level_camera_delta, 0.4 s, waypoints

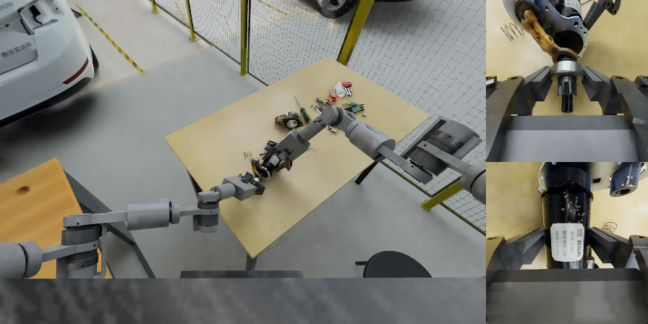R 124 837 569, -45 89 6, -74 -41 53, 63. L 56 835 473, 44 72 54, 82 -7 -57, 44. Base. Camera 869, 0 82 57, 100 0 0

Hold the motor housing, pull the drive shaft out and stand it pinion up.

R500500500499501499511 L488493487500500500456 B500500500
